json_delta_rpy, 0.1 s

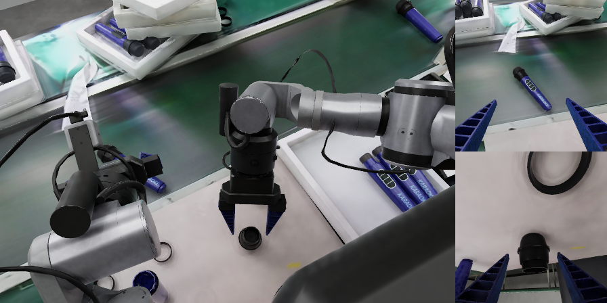R 254 32 46, -43 24 -87, -47 -88 -1, 72. L 436 231 215, 79 -11 -60, -12 -99 2, 103. Camera 76 176 751, 46 -23 -86, -45 -89 0

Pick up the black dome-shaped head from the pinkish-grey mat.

{"right": {"position": {"x": -3.3, "y": 2.2, "z": -3.0}, "rotation": {"roll": 0.1, "pitch": 0.2, "yaw": 0.0}}}
